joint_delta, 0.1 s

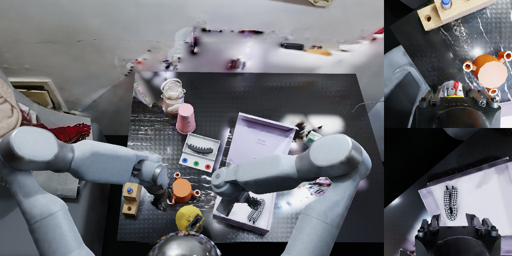R joints 41 66 -110 116 2 -28 -66, 342 -236 102, 6 -40 -91, 55 78 -30, 52. L joints -50 -59 114 -117 128 -23 -32, 319 78 125, -9 -17 -98, 89 -46 0, 35. Camera -31 -5 1344, 49 0 -87, 3 -100 1

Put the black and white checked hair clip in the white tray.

R485501491488501493508501 L500500500500500500500501
